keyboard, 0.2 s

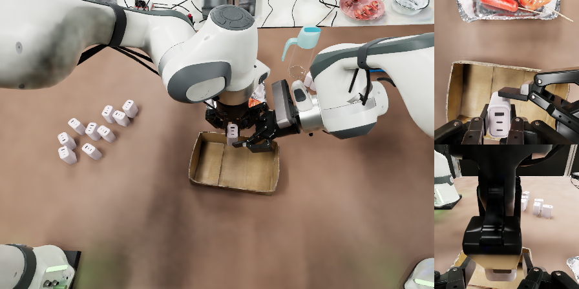R 19 616 353, -91 42 1, 1 1 100, 64. L 9 610 359, 0 100 0, 100 0 -3, 29. Camera 782, -5 89 46, 100 5 0

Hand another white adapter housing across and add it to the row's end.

R> a1 L> d1 x29
